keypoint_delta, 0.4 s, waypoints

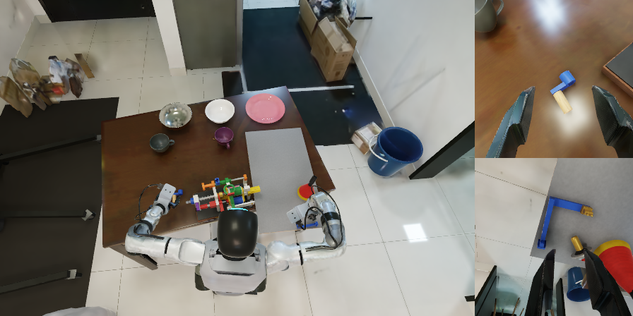R 301 1127 397, -3 100 5, -39 -6 92, 30. L -285 1147 494, 27 54 80, 88 19 -43, 61. Camera 1235, 0 86 51, 100 0 0

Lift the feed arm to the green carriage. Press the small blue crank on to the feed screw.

R559540492473495484496502481 L535552491450467554423511478
